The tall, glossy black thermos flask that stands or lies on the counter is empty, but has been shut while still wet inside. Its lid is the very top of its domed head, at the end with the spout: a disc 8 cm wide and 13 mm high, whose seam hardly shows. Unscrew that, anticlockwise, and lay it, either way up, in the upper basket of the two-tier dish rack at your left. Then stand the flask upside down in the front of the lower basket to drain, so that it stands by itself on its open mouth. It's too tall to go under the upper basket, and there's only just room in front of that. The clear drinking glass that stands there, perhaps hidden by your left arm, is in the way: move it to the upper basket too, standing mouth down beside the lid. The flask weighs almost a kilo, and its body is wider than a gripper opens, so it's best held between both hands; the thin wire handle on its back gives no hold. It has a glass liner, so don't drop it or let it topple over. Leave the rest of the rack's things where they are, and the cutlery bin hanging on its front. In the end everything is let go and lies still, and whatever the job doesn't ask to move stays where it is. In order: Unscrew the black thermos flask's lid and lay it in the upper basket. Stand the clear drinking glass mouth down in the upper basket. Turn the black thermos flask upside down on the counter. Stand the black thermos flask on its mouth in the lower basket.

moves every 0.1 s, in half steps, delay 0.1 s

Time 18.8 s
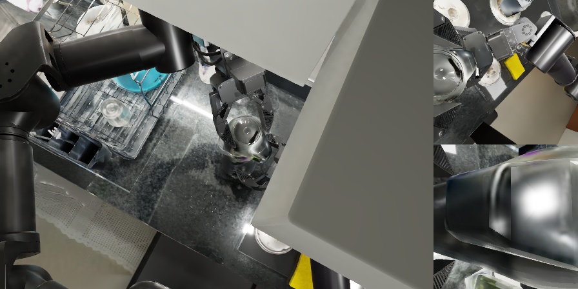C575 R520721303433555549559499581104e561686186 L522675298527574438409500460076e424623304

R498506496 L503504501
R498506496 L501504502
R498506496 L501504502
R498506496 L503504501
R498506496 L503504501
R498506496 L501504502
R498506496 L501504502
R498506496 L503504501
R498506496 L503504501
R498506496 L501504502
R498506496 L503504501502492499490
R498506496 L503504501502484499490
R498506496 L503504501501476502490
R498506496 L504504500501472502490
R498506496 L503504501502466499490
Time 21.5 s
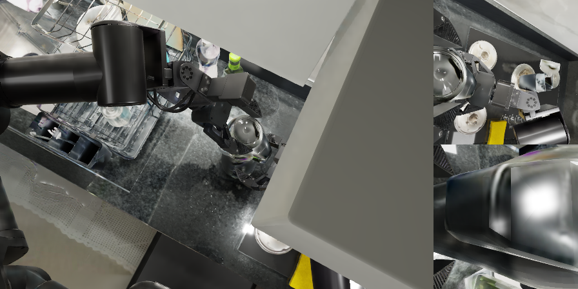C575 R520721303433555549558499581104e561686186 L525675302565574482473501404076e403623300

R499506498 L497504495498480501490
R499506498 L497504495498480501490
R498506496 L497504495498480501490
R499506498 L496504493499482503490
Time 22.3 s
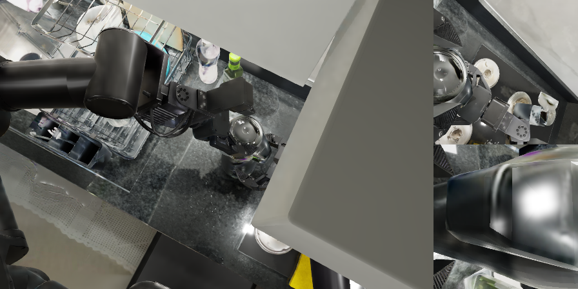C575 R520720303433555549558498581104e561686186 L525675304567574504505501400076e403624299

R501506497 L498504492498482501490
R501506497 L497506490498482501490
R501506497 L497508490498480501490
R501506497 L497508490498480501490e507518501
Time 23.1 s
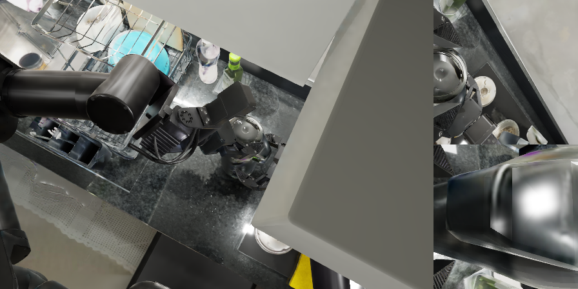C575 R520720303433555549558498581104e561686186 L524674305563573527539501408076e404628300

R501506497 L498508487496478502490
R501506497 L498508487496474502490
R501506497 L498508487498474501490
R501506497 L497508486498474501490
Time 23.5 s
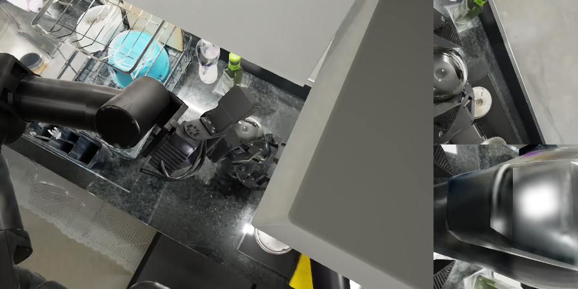C575 R520720303433555549558498581104e561686186 L524674306556573540558501418076e408631300

R501506497 L497506486496472502490
R501506497 L501500484496486502490
R501506497 L504496480
R502504499 L504490485
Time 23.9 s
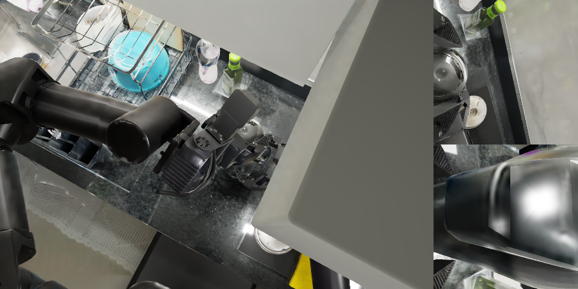C575 R519721303432555549558499582104e561686186 L523674306549574546569500427076e411633301

R504504498 L504486485
R504504500 L505490487e502480504
R504504500 L501496497e499482503
R504504500 L497496504
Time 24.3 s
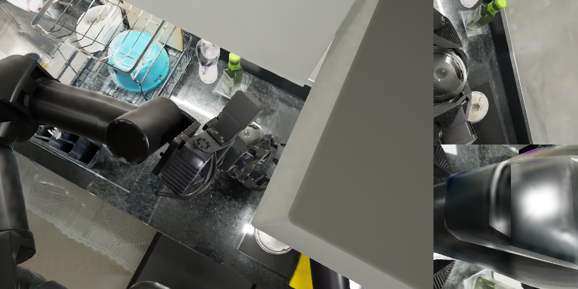C575 R519721303432555549558499582104e561686186 L524673304550574545567499426076e412631301

R504504498
R504504498
R504504500
R504504500
R504504498
R504504498
R504504500
R504504500
R504504498
R504504498
R504504498 L491486504
R504504498 L482470509
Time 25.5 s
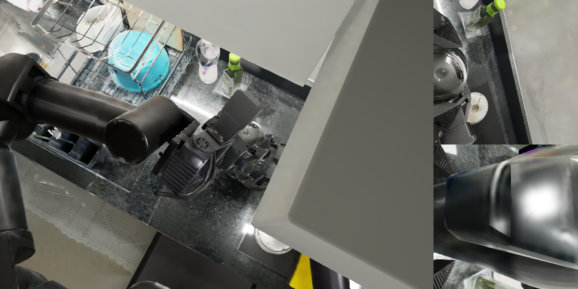C575 R519721303432555549558499582104e561686186 L523672304550575544567500426076e410629301

R504504498 L468462531502492499490
R504504498 L458464545504486498490
R504504498 L465474537502488499490
R504504498 L463482538502490499490e463474489
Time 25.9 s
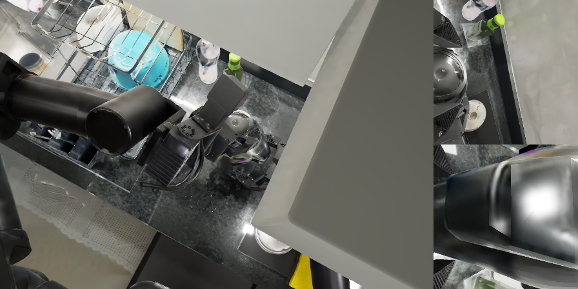C575 R519721303432555549558499582104e561686186 L516666310547575547571500430076e404626300

R504504498 L455484549502488499490e455474484
R504504498 L446484558502486499490
R504504498 L467490536500492500490
R504504498 L465490537500492500490
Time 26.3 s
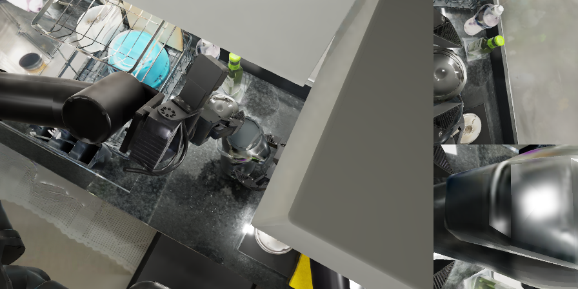C575 R519721303432555549558499582104e561686186 L507664318544574551576500435076e396622297

R504504498 L456490546500492500490
R504504498 L446488558502488499490
R504504498 L466492539502492499490
R504504498 L465492537502492499490
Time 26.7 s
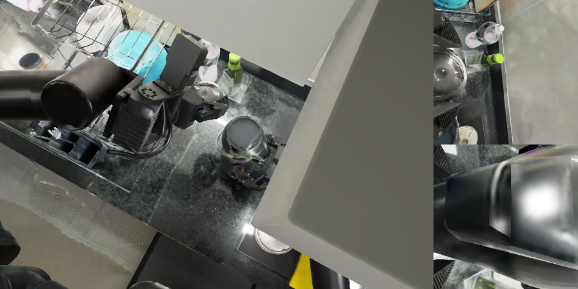C575 R519721303432555549558499582104e561686186 L499663326541574553579500439076e389621293

R504504498 L456492546500492500490
R504504498 L444490558502488499490
R504504498 L466492539502492499490
R504504498 L465492537500492500490
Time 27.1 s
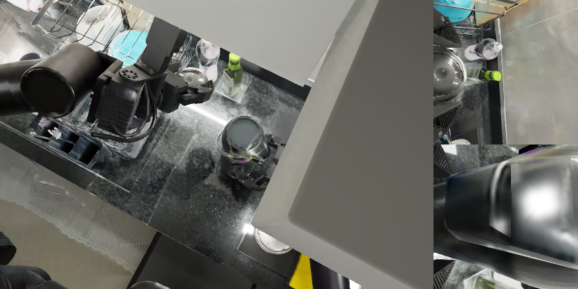C575 R519721303432555549558499582104e561686186 L491662334538574555582500443076e384620289

R504504498 L456492546500492500490
R504504498 L443490557502490499490
R504504498 L462492536502492499490
R504504498 L462492536502492499490
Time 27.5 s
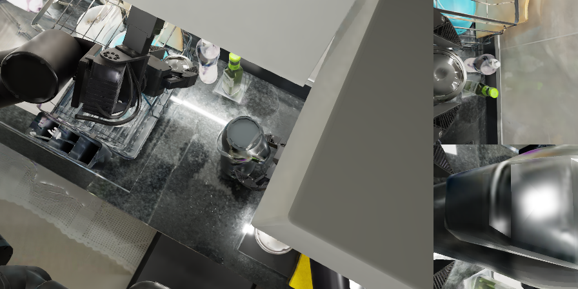C575 R519721303432555549558499582104e561686186 L482662342536575556585500447076e380619286

R504504498 L455492544502492499490
R504504498 L443492557502490499490
R504504498 L464494535500494500490
R504504498 L462494536500492500490
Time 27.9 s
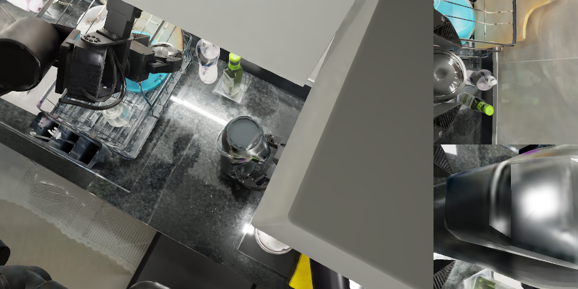C575 R519721303432555549558499582104e561686186 L474661350533575558587500450076e377619283

R504504498 L453492545502492499490
R504504498 L442492555502490499490
R504504498 L463494534500492500490
R504504498 L463494534500492500490
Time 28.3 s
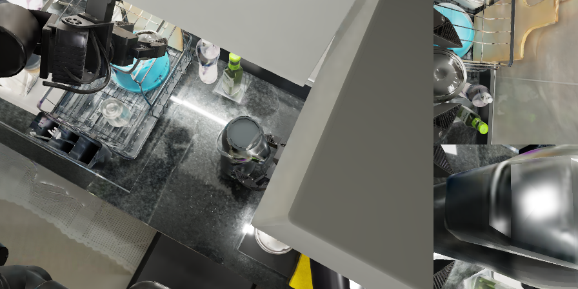C575 R519721303432555549558499582104e561686186 L465660358530575559589500455076e375618281

R504504498 L452494543502492499490
R504504498 L440492554502488499490
R504504498 L463494534500492500490
R504504498 L465496533502492499490
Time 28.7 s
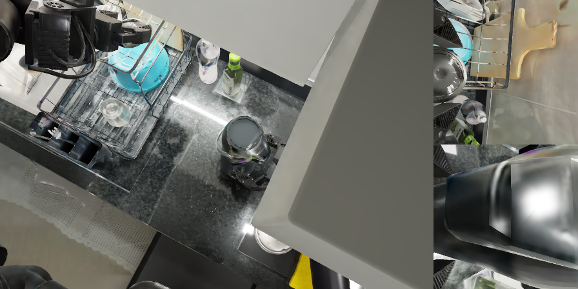C575 R519721303432555549558499582104e561686186 L456660365527575561591500460076e374618280

R504504498 L454498542502492499490
R504504498 L438500550500488500490
R504504498 L460498533500492500490
R504504498 L465500533502492499490
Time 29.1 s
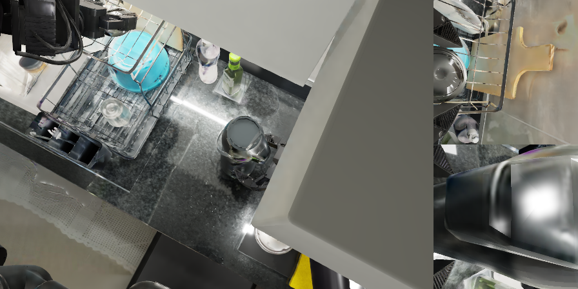C575 R519721303432555549558499582104e561686186 L448660373524575562594500465076e374618280

R504504498 L454504542502490499490
R504504498 L441508549500486500490
R504504498 L461508530498492501490
R504504498 L467516527498490501490
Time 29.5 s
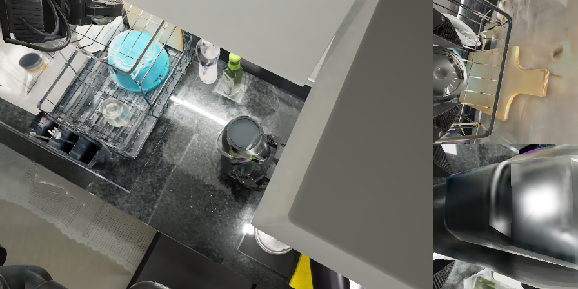C575 R519721303432555549558499582104e561686186 L439661380520574564596500471076e374618280

R504504498 L458524538500486500490
R504504498 L446530544501484502490
R504504498 L466522526500490500490
R504504498 L477534520500494500490
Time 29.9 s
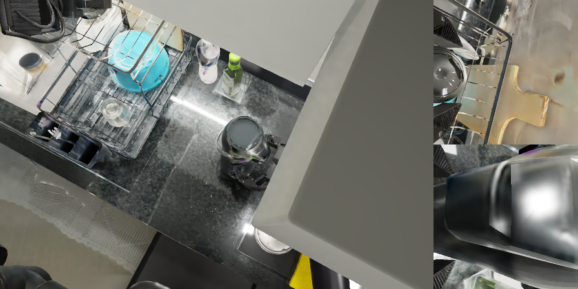C575 R519721303432555549558499582104e561686186 L431665387514574566598500479076e374619281

R504504498 L473552527498494501490
R504504498 L466562526496494502490
R504504498 L482538513
R504504498 L492534506
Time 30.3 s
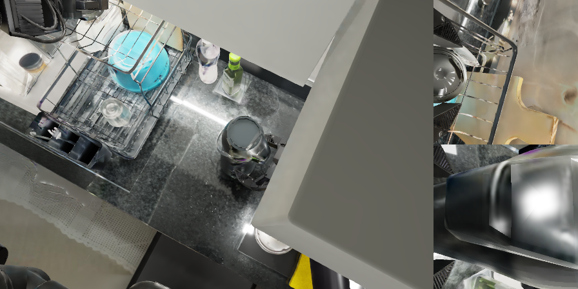C575 R519721303432555549558499582104e561686186 L426674391512574566598500482076e375620281

R504504498 L496538506
R504504498 L493544504
R504504498 L495534503
R504504498 L495526503e500516500
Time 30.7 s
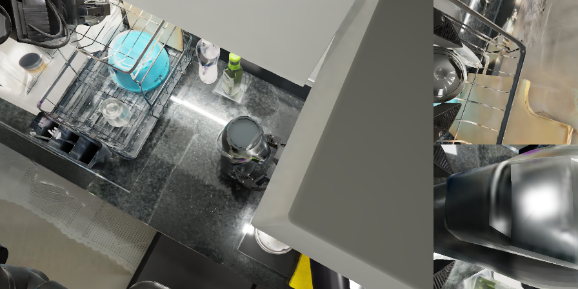C575 R519721303432555549558499582104e561686186 L425680392512574566598500482076e375622281

R504504498 L498522501e500514500
R504504498 L498528496
R504504498 L499526498
R504504498 L501512502
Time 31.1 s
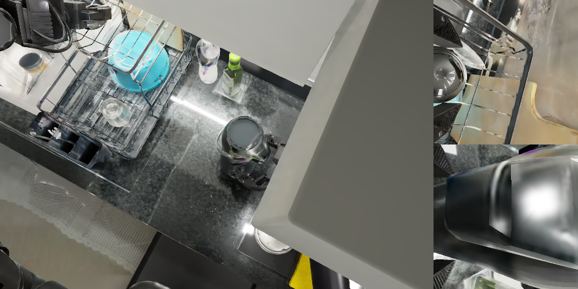C575 R519721303432555549558499582104e561686186 L425684392512574566598500482076e375623281

R504504498 L501512502
R504504498 L501514502
R504504498 L500514500
R504504498 L498510501501500502515
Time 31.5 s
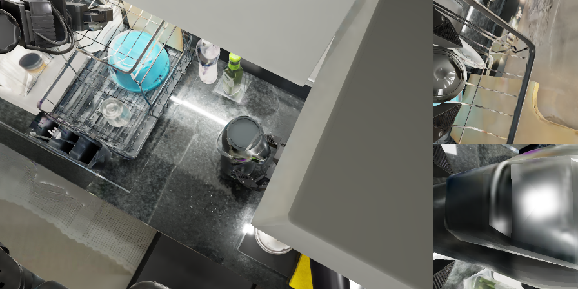C575 R519721303432555549558499582104e561686186 L425686392512574566598500482076e375624281

R504504498 L498504501501500502515
R504504498 L500502500500500500513
R504504498 L500502500500500500506
R504504498
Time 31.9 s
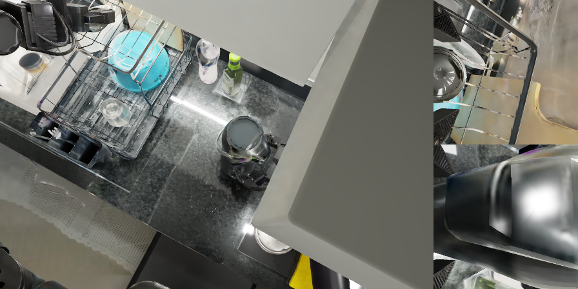C575 R519721303432555549558499582104e561686186 L425686393512574566598500482090e375624281

R504504498
R504504498
R504504498
R504504498
R504504498
R504504498
R504504498
R504504498
R504504498
R504504498
R504504498
R504504498
R504504498
R504504498
R504504498
R504504498
R504504498 L496482493
R504504498 L493466486
R504504498 L485446469502502499500
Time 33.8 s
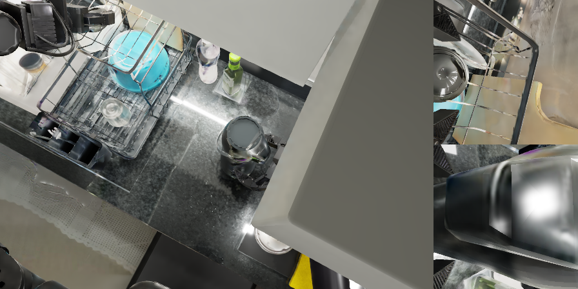C575 R519721303432555549558499582104e561686186 L425684391512575565598500482090e373622279

R504504498 L482438453500506500500
R504504498 L475446445498512501500
R504504498 L477454444500514500500
R504504498 L476462443501514502500
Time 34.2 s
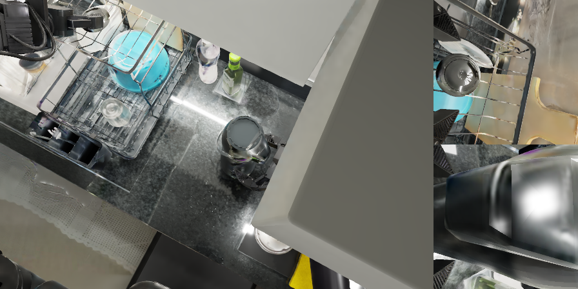C575 R519721303432555549558499582104e561686186 L422676381516575564597500475090e368619273

R504504498 L479472439499514503500
R504504498 L479480435498516501500
R504504498 L481484434498516501500
R504504498 L482502435497516504500
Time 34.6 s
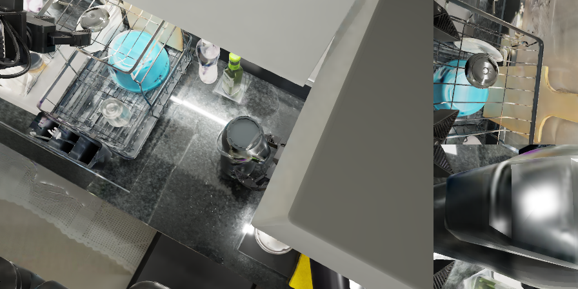C575 R519721303432555549558499582104e561686186 L419671368524576560593500463090e362615262

R504504498 L489518436497520504500
R504504498 L491528436496520502500
R504504498 L495540449496518502500e490480461
R504504498 L501556457496516502500e494482474
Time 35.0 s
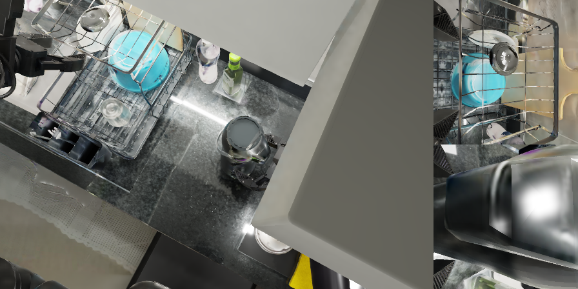C575 R519721303432555549558499582104e561686186 L418675355532577555586501449090e358611252

R504504498 L503568456493516504500
R504504498 L503570461493514504500
R504504498 L507568470496514502500
R504504498 L509570469496514502500
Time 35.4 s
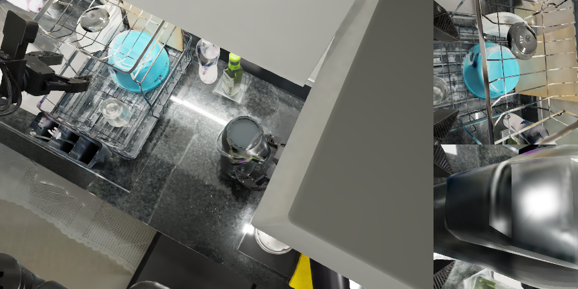C575 R519721303432555549558499582104e561686186 L420688348537579549579501439090e357610249

R504504498 L508572467495510503500
R504504498 L508572467496510500500
R504504498 L510570466496512500500
R504504498 L505566464496506502500
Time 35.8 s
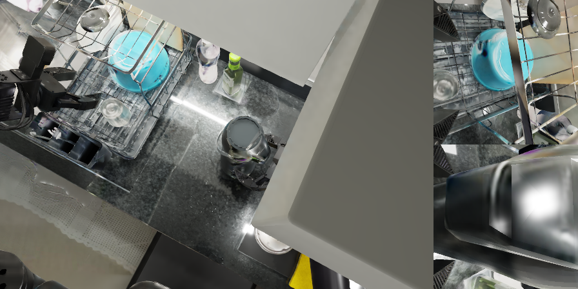C575 R519721303432555549558499582104e561686186 L421702343540580545574501433090e358611250

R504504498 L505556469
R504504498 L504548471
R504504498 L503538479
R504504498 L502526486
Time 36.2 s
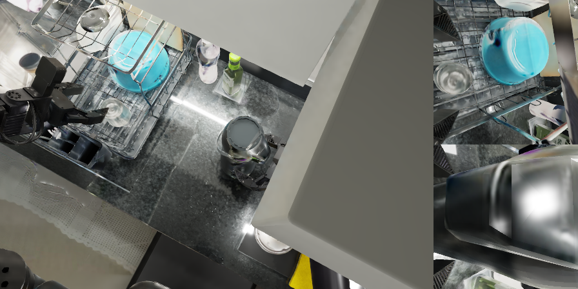C575 R519721303432555549558499582104e561686186 L422711338540580544574501432090e358612250

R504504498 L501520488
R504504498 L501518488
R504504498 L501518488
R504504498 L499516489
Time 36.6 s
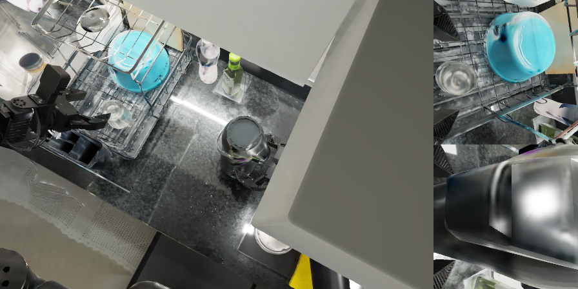C575 R519721303432555549558499582104e561686186 L422714336540580544574501432090e358612251

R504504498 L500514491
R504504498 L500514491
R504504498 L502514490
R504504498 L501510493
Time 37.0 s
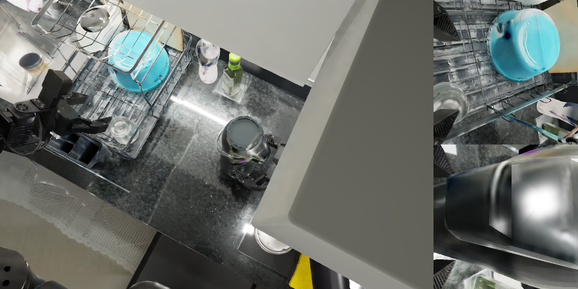C575 R519721303432555549558499582104e561686186 L423717334540580544574501432090e358612251

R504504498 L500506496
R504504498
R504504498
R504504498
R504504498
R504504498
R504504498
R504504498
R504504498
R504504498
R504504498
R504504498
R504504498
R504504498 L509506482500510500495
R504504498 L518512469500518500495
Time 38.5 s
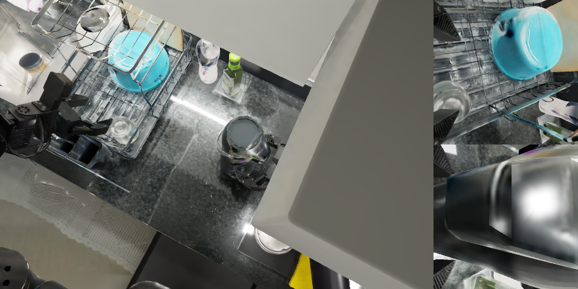C575 R519721303432555549558499582104e561686186 L424718333541580543571501430090e358612251

R504504498 L518516464497518499500
R504504498 L509510478497512499500
R504504498 L507508483498510501495
R504504498 L509508482500512500495
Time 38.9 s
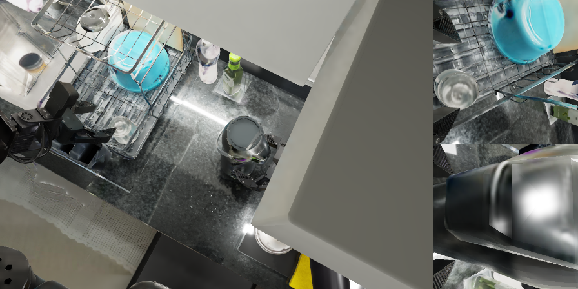C575 R519721303432555549558499582104e561686186 L426720328545581538564500423085e358612251

R504504498 L511508481499512498500
R504504498 L507508483498510501500
R504504498 L504504489500506500500
R504504498 L506504490500508500500
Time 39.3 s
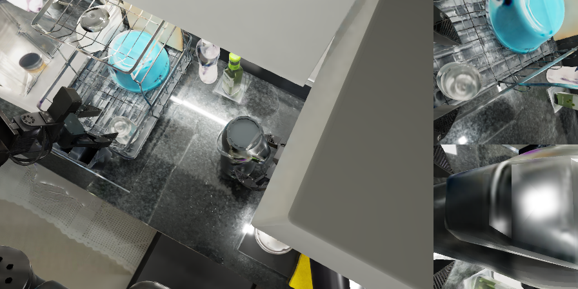C575 R519721303432555549558499582104e561686186 L428721325548581535558500419082e358612251

R504504498 L505506488500510500500
R504504498 L505506488500510500500
R504504498 L501504493
R504504498
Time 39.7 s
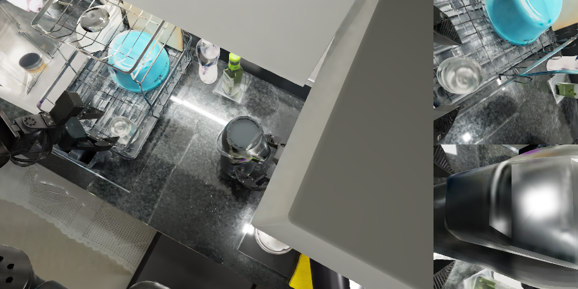C575 R519721303432555549558499582104e561686186 L429722323550581532553501415082e358613252

R504504498
R504504498
R504504498
R504504498
R504504498
R504504498
R504504498
R504504498
R504504498
R504504498
R504504498
R504504498 L506516504500506500494
R504504498 L512528507500514500494
R504504498 L516530506497514499491
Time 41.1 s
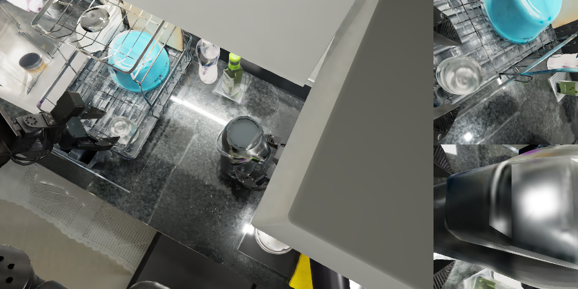C575 R519721303432555549558499582104e561686186 L430725324552581529549501413078e359614254

R504504498 L511520504498508501494
R504504498 L508516503
R504504498 L508516503500504500500
R504504498 L508516503
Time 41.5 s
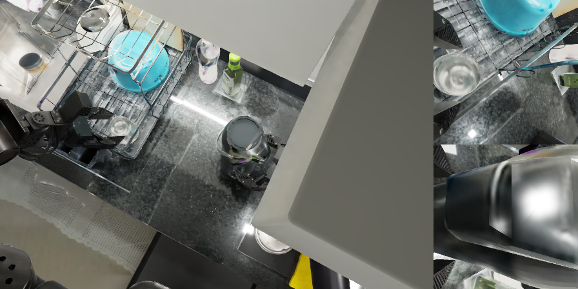C575 R519721303432555549558499582104e561686186 L432728325553581527545500411072e360616258

R504504498 L507514501
R504504498 L504508500
R504504498 L504508500
R504504498 L506512504
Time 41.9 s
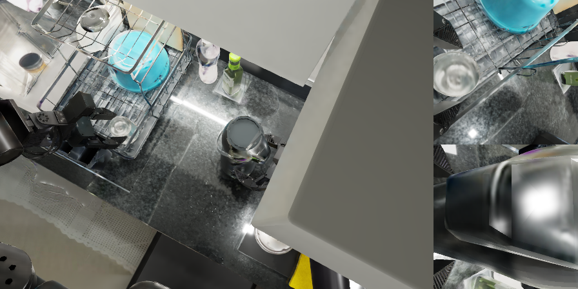C575 R519721303432555549558499582104e561686186 L433730325553581526544500410072e361618260

R504504498 L505512502
R504504498 L502506499500502500494
R504504498 L499504498500500500494
R504504498 L499502498500500500488
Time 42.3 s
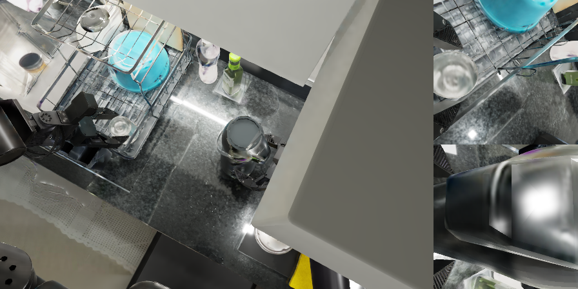C575 R519721303432555549558499582104e561686186 L434731326553581526544500410068e361619261

R504504498 L499502498500500500488
R504504498 L501502497500500500488
R504504498 L499502498500500500488
R504504498 L499502498500500500494
